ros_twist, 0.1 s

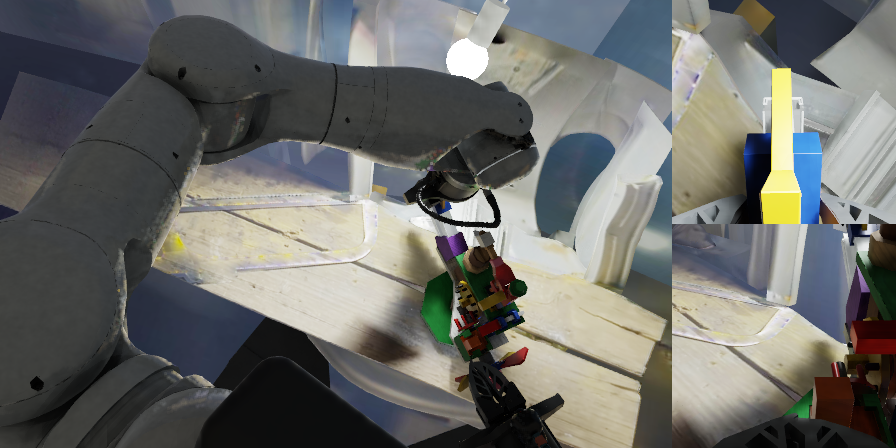R 254 -93 135, 47 80 -37, 87 -50 1, 0. L 441 94 154, 8 12 -99, 87 -49 1, 25. Camera 78 26 972, 27 19 -94, 59 -81 0

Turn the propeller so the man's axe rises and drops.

right_twist: {linear: {x: -0.049, y: 0.033, z: -0.112}, angular: {x: -0.01, y: 0.01, z: 0.04}}
right_gripper: {position: 0.000}
left_twist: {linear: {x: 0.000, y: 0.000, z: 0.000}, angular: {x: 0.00, y: 0.00, z: 0.00}}
left_gripper: {position: 0.000}
